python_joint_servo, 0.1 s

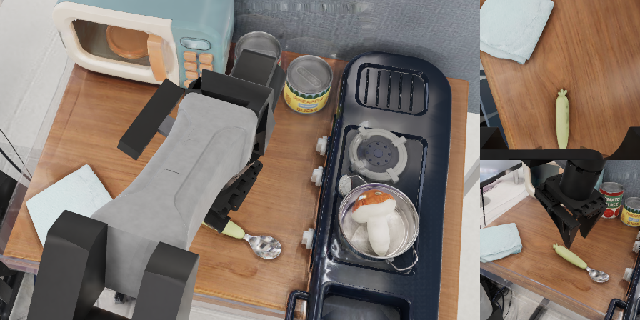R joints -10 91 63 -60 -19 -79, 269 -32 73, 8 31 -95, 94 -34 -3, 46. Camera -26 -103 822, 44 7 -90, 17 -99 0
arm.servo_j([-0.168, 1.595, 1.096, -1.039, -0.324, -1.386])
arm.gripper.move(0.046)

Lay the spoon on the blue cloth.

arm.servo_j([-0.165, 1.584, 1.091, -1.030, -0.345, -1.396])
